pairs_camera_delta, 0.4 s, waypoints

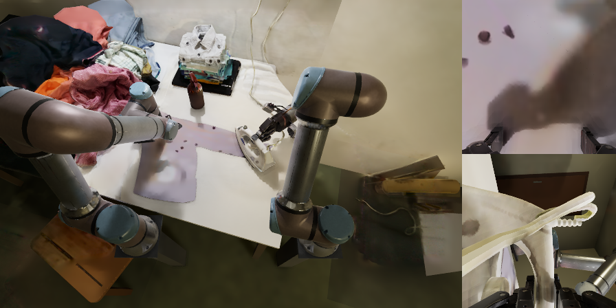R 98 -62 1084, -79 54 -29, -4 -52 -85, 23. L -331 -92 1242, 2 46 89, -92 37 -17, 87. Camera 1053, -2 -47 -88

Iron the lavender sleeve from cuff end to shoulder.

R: position x=+0 y=+3 z=+5 rotation rx=+0.1 ry=+0.0 rz=+0.0 grip=-22 | L: rotation rx=-0.1 ry=+0.0 rz=+0.0 grip=+1
